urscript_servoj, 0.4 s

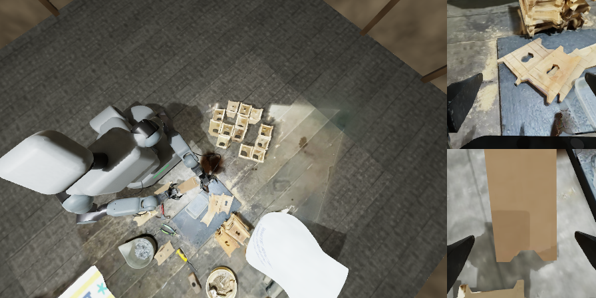R joints -64 53 -22 104 -3 -35 -28, 238 -3 98, 14 51 -85, 97 -26 0, 101. L joints 92 -76 -30 -116 -11 30 1, 423 217 237, 81 -11 -57, -14 -99 0, 101. Camera 411 341 1449, -12 12 -98, 69 72 0
servoj([-1.1214, 0.9166, -0.3754, 1.8144, -0.0476, -0.6123, -0.4910]) # right
rq_move(0) # right
servoj([1.6081, -1.3296, -0.5161, -2.0277, -0.1851, 0.5224, 0.0242]) # left
rq_move(0) # left

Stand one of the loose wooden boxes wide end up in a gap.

servoj([-1.1075, 0.9385, -0.3888, 1.7786, -0.0572, -0.5976, -0.4932]) # right
